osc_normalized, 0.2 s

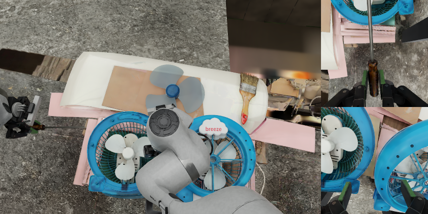R 368 1 235, 9 -5 -99, 32 -94 7, 86. L 383 431 284, 0 -30 -95, -100 0 0, 19. Camera 78 -7 1261, 39 5 -92, 12 -99 0

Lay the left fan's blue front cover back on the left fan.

[-0.002, -0.182, 0.007, -0.003, -0.014, 0.047, -1.00, 0.000, 0.000, 0.000, 0.000, 0.000, 0.000, 0.99]
